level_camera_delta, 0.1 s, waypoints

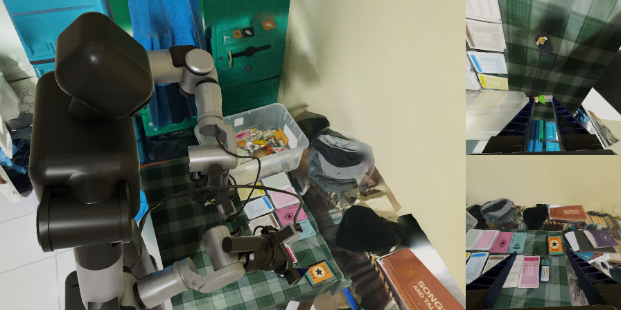R 185 1005 462, 75 56 34, 41 1 -91, 103. L -71 1020 641, -7 99 12, -87 0 -50, 38. Camera 1123, 0 78 63, 100 0 0

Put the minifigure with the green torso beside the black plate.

L497529484500501500493
